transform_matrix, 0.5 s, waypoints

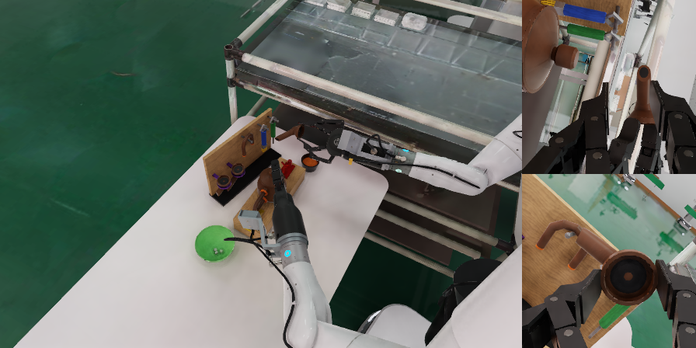R 494 -92 242, 96 26 -7, 25 -75 62, 40. L 478 32 212, 73 -67 -14, 26 8 96, 29. Camera 135 486 928, 40 -46 -79, -75 -66 0
right matrix: -0.105 0.246 0.963 0.494 0.611 -0.748 0.258 -0.092 0.784 0.616 -0.072 0.242; gripper: 0.040
left matrix: 0.631 0.263 0.730 0.478 0.739 0.083 -0.669 0.032 -0.236 0.961 -0.141 0.212; gripper: 0.029

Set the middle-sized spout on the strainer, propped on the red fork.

right matrix: -0.137 0.268 0.954 0.476 0.669 -0.685 0.289 -0.064 0.730 0.678 -0.086 0.227; gripper: 0.036
left matrix: 0.567 0.285 0.773 0.469 0.754 0.197 -0.626 0.023 -0.331 0.938 -0.103 0.208; gripper: 0.028
